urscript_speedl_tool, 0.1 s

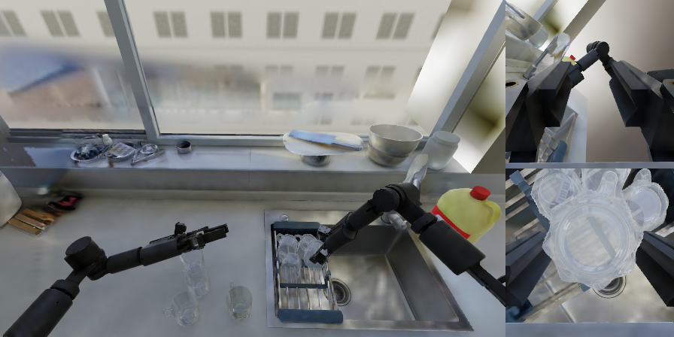R 226 742 465, -29 94 18, 55 1 84, 66. L -80 530 390, 96 -23 18, -1 -65 -76, 33. Base. Camera 805, 0 63 78, 100 0 0

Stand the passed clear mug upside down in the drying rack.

speedl(in_tool([-0.030, 0.001, 0.052, 0.01, -0.02, 0.02]), a=5) # right
rq_move(170) # right
speedl(in_tool([0.000, 0.000, 0.000, 0.00, 0.00, 0.00]), a=5) # left
rq_move(141) # left
set_base([0.000, 0.000, 0.00])
